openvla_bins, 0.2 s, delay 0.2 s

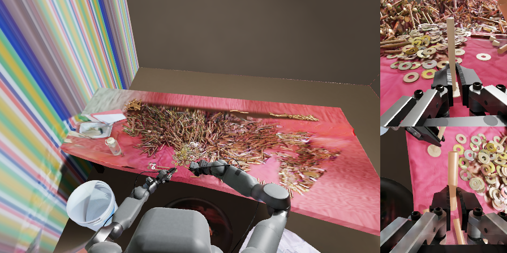R -3 282 1355, -53 16 83, 31 -88 37, 11. L -102 291 1401, 66 -39 64, 73 53 -43, 7. Camera 1287, 3 -65 -76

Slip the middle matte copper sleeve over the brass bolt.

119 124 124 137 116 153 0 128 128 128 128 128 128 0
